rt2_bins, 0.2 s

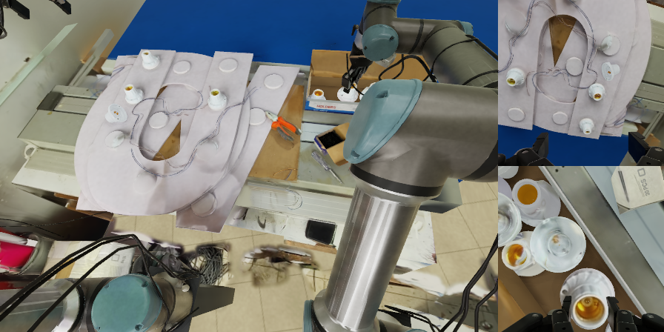R 774 -205 86, 1 0 -100, -81 59 -1, 42. L 521 526 484, 41 9 -91, -22 98 0, 88. Camera 78 -7 752, 44 15 -89, 17 -98 -8

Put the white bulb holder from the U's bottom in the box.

0 128 128 119 128 128 128 251 128 128 128 128 128 128 0
